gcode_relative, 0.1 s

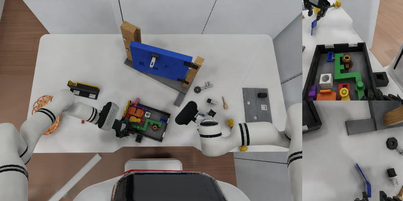R 283 -233 53, 31 -26 -91, 70 -58 41, 26. L 231 95 27, -24 -67 -71, -94 34 0, 8. Camera 147 19 872, 25 -1 -97, -2 -100 1

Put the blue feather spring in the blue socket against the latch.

T1 G91 G1 X3.1 Y-1.3 Z-6.2 A0.0 B0.0 C0.0 S25.6
T2 G91 G1 X0.0 Y0.0 Z0.0 A0.0 B0.0 C0.0 S0.0
